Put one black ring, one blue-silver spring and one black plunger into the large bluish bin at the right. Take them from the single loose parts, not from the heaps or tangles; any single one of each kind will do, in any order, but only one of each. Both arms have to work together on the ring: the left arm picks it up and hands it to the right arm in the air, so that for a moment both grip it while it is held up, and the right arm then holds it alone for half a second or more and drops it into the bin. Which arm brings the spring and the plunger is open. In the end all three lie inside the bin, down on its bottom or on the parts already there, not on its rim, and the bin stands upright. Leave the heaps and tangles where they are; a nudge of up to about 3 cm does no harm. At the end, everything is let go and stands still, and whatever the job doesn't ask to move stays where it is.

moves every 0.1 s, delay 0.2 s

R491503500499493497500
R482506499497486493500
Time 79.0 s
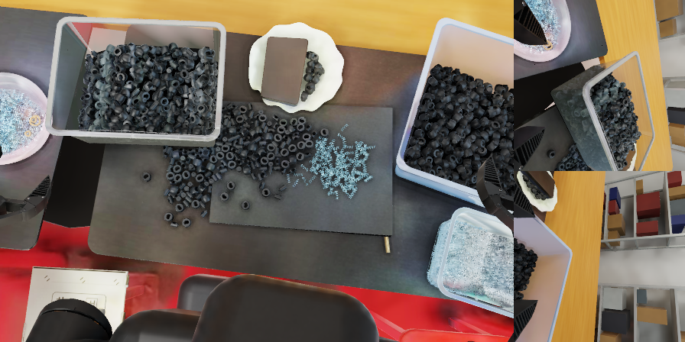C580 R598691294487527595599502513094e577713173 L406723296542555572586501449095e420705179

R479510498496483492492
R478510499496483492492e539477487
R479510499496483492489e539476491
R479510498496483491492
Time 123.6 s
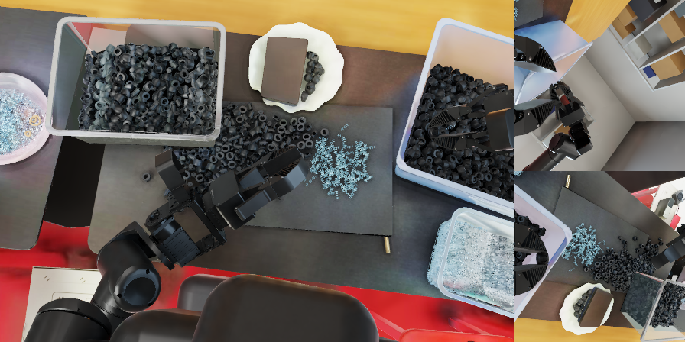C580 R578705302446584503476481595014e634649218 L520701290586481548517422439036e422711188

R527512509492497492500
R526513510492498493500
R520521508495500495500
R514530505497500497500
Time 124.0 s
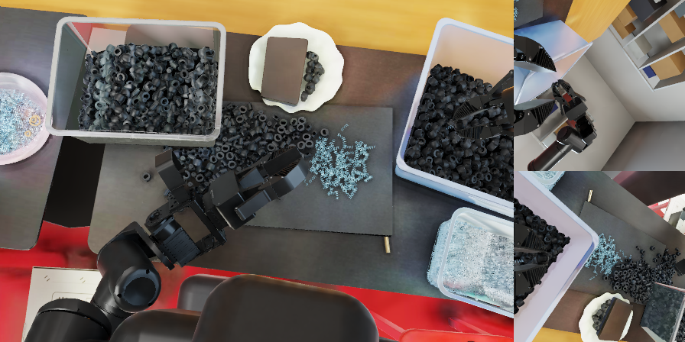C580 R588708305454588494472493596014e633650224 L520701290586481548517422439036e422711188

R512537502497499498500
R508525501498499498500
R505525501498500498500
R503531502498499499500
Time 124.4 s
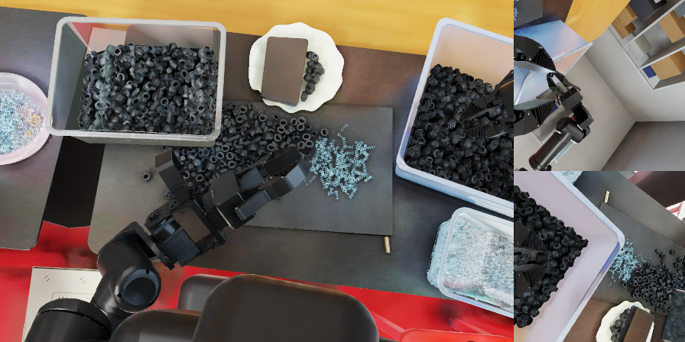C580 R593720307457590490472497596015e631653229 L520701290586481548517422439036e422711188

R504540499496499498500
R503527499497500498500
R501517499
R500514500
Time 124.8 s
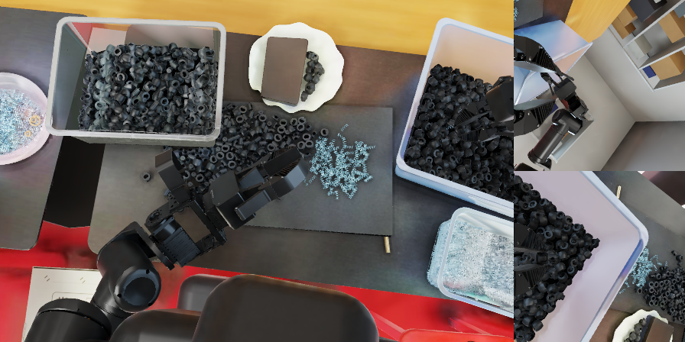C580 R594731307459590487471501596015e629656233 L520701290586481548517422439036e422711188

R500511499500500500516
R499505499500499500516
R499501500500499500513
R499501500500500500505
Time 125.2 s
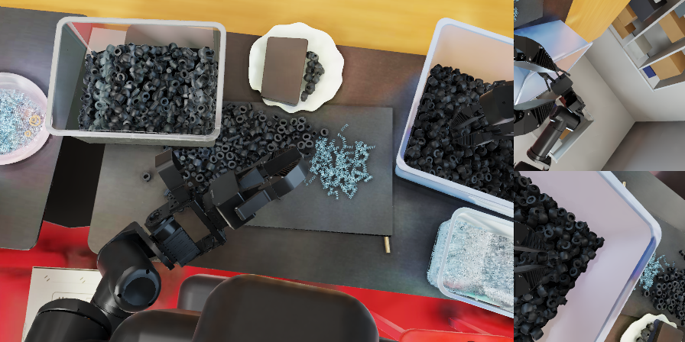C580 R595734307459590488471500596025e629658234 L520701290586481548517422439036e422711188

hold
hold
hold
hold
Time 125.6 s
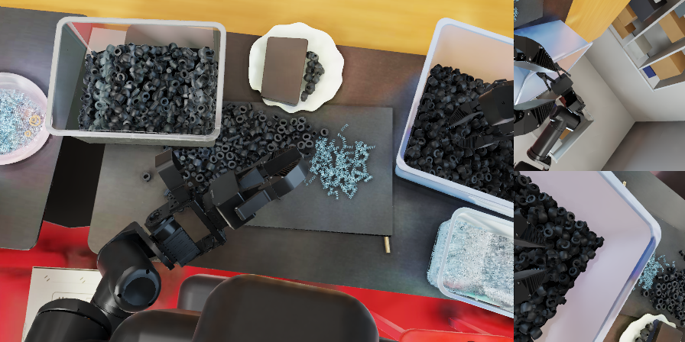C580 R594735307459590488471500596029e629657233 L520701290586481548517422439036e422711188

R501482499500500500511
R501464499500500500511
R500451503501500500518
R499452503501500500513
R499452503501500501519
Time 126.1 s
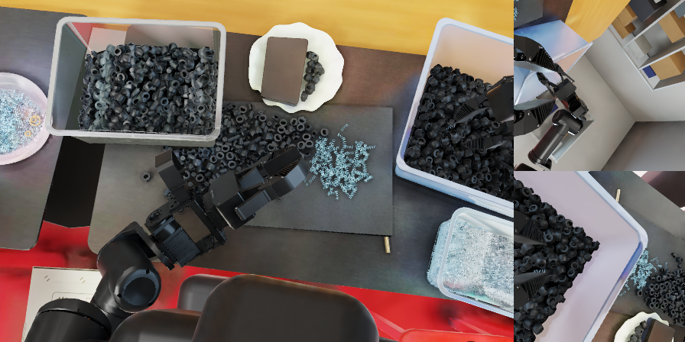C580 R595724307460590486471501596041e630654232 L520701290586481548517422439036e422711188

R500453502501500501514
R500471502501500500509
R500489502
hold
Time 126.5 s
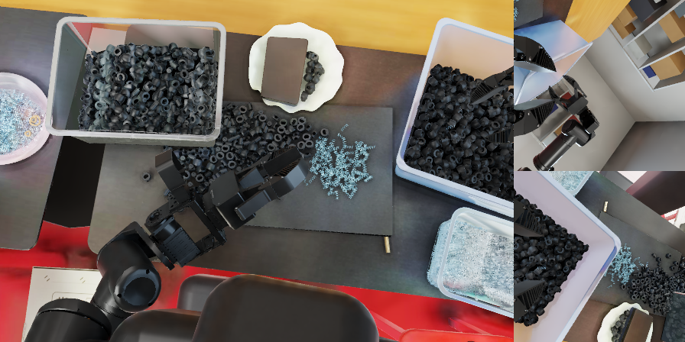C580 R594707307459590487471500596059e631650230 L520701290586481548517422439036e422711188

hold
hold
hold
hold
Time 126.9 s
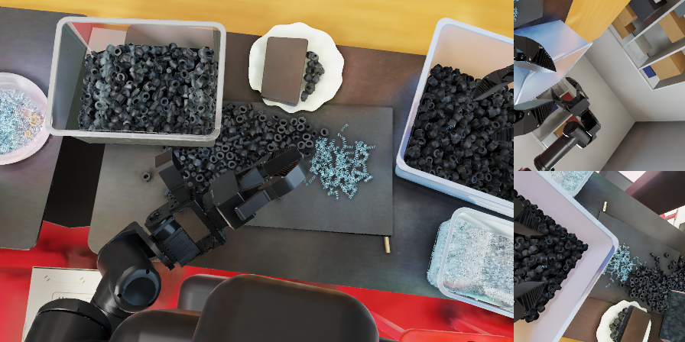C580 R594707307459590487471500596060e631650230 L520701290586481548517422439036e422711188

hold
hold
hold
hold
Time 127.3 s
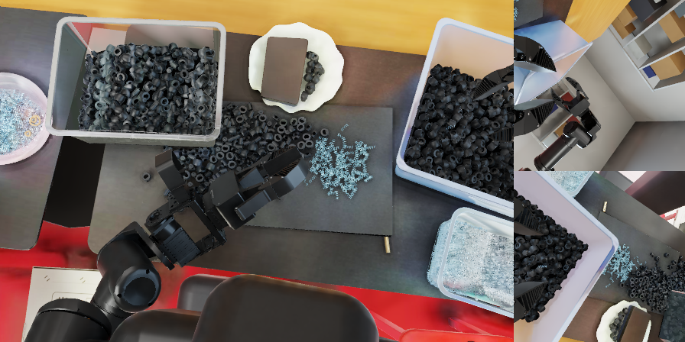C580 R594707307459590487471500596060e631650230 L520701290586481548517422439036e422711188

hold
hold
hold
hold
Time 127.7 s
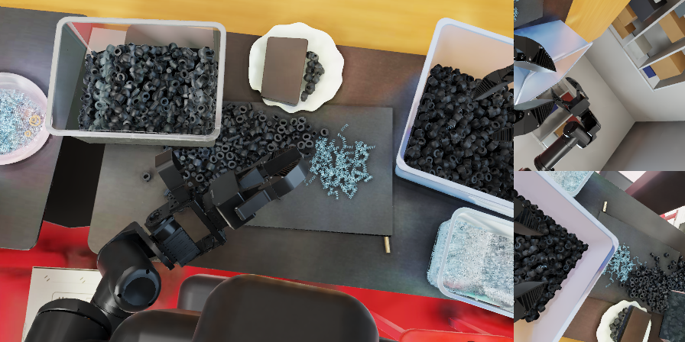C580 R594707307459590487471500596060e631650230 L520701290586481548517422439036e422711188

done
